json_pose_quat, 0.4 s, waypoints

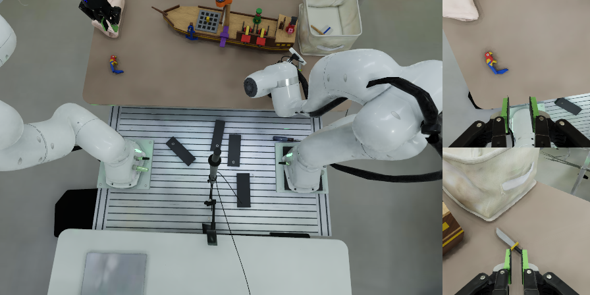R 360 -348 53, 55 -66 -50, -77 -64 0, 15. L 387 380 252, 0 0 -100, -18 -98 0, 30. Camera -240 -26 1003, 25 0 -97, 3 -100 1
{"right": {"position": [0.360, -0.348, 0.053], "rotation": [0.212, 0.785, -0.368, 0.452], "gripper": 0.015}, "left": {"position": [0.387, 0.380, 0.252], "rotation": [0.000, -0.996, 0.089, 0.000], "gripper": 0.030}}

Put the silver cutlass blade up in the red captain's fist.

{"right": {"position": [0.369, -0.357, 0.043], "rotation": [0.213, 0.790, -0.362, 0.447], "gripper": 0.049}}
